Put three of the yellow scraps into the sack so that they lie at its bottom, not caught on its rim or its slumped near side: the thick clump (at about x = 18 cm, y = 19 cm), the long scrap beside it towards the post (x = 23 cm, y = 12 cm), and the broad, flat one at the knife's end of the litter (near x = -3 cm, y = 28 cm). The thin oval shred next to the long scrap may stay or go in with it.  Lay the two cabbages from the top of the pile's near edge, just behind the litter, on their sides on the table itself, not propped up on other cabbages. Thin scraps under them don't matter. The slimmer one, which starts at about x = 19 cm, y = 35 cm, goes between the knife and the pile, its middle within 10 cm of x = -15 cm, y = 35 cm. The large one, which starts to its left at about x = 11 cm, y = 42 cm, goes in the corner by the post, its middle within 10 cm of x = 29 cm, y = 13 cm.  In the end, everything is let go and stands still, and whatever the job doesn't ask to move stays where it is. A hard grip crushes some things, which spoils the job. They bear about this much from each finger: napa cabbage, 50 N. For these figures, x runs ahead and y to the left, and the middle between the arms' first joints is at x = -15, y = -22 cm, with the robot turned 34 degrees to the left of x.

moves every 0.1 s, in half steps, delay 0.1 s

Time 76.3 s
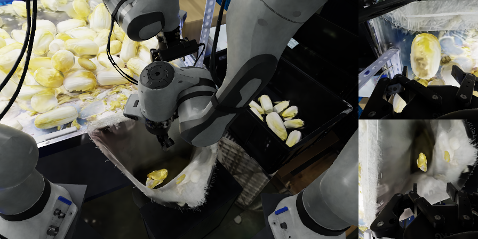C552 R487667357495598520555520419062e564519321 L497650434508596525407516467087e426525347

L495476491
L497490495
L499496496
hold
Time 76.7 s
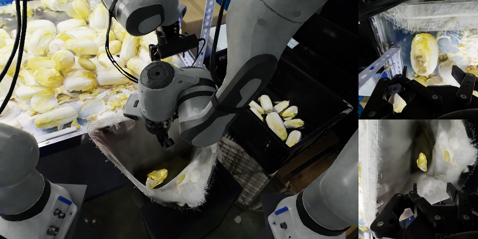C552 R487667357495598520555520419062e564519321 L497646432508596525407516467087e425523343

hold
hold
hold
hold
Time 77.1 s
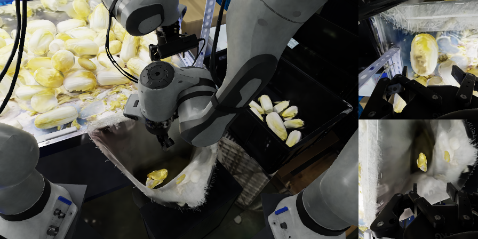C552 R487667357495598520555520419062e564519321 L497646432508597525407516467087e424523343

hold
hold
hold
hold
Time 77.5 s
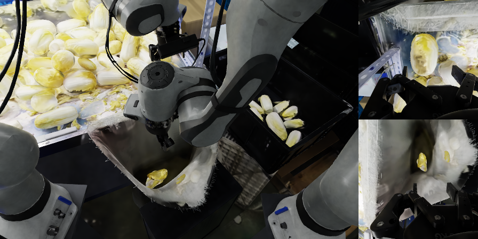C552 R487667357495598520555520419062e564519321 L497646432508597525407516467087e424523343

hold
hold
hold
hold
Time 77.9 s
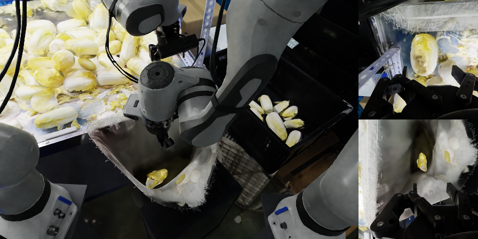C552 R487667357495598520555520419062e564519321 L497646432508597525407516467087e424523343

done
